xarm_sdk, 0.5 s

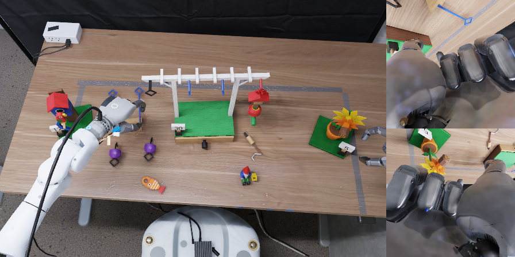R 399 -424 279, 12 52 -85, -95 30 5, 52, tips -51 -134 238, -48 -195 237, -20 -146 137, 1 -146 132, 19 -154 122. L 535 228 144, 26 -26 -93, 95 -8 29, 34, tips -36 148 233, -34 190 234, -8 146 136, 12 148 130, 31 153 121. Camera 26 25 1133, 43 2 -90, 5 -100 0
right.set_servo_cartesian([398.8, -423.9, 278.8, 176.9, 32.0, -109.2])
right.set_gripper_position(469)
right.move_thumb(-51.4, -134.5, 237.6)
right.move_index(-48.2, -195.2, 237.4)
right.move_middle(-20.3, -145.7, 137.1)
right.move_ring(0.6, -146.2, 131.6)
right.move_little(19.5, -153.7, 122.0)
left.set_servo_cartesian([534.8, 227.7, 143.7, 162.6, 12.9, 80.9])
left.set_gripper_position(301)
left.move_thumb(-35.8, 147.9, 233.0)
left.move_index(-34.4, 190.2, 234.0)
left.move_middle(-7.8, 146.1, 136.2)
left.move_ring(12.4, 147.9, 130.5)
left.move_little(31.0, 153.5, 120.7)

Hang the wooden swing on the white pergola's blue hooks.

right.set_servo_cartesian([398.8, -423.8, 278.8, 176.9, 31.9, -109.2])
right.set_gripper_position(484)
left.set_servo_cartesian([539.5, 290.1, 125.8, 173.2, 19.3, 91.7])
left.set_gripper_position(322)
left.move_thumb(-35.7, 148.1, 233.0)
left.move_index(-34.3, 189.9, 233.9)
left.move_middle(-7.9, 146.2, 136.1)
left.move_ring(12.5, 147.8, 130.6)
